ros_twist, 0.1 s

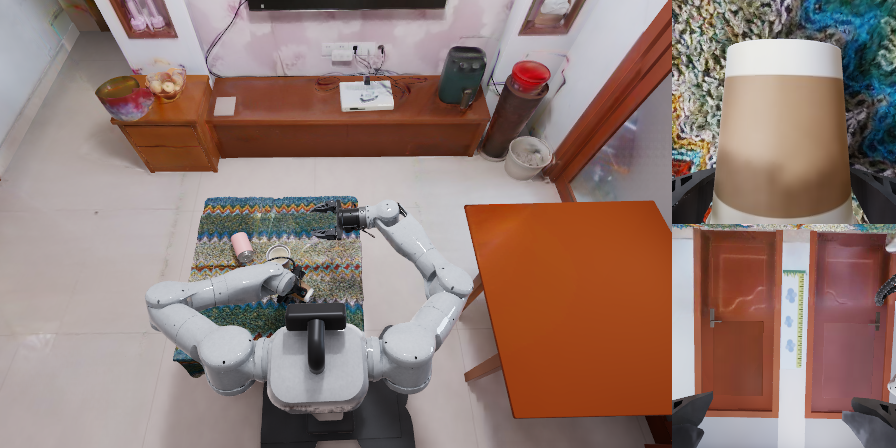R 482 34 294, 0 99 -12, -100 0 0, 77. L 344 115 36, 24 -13 -96, -81 52 -27, 68. Camera -163 -47 1362, 51 0 -86, -1 -100 -1

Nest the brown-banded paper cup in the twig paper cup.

right_twist: {linear: {x: 0.000, y: 0.000, z: 0.000}, angular: {x: 0.00, y: 0.00, z: 0.00}}
right_gripper: {position: 0.079}
left_twist: {linear: {x: -0.022, y: 0.006, z: 0.084}, angular: {x: 0.01, y: 0.02, z: -0.01}}
left_gripper: {position: 0.066}
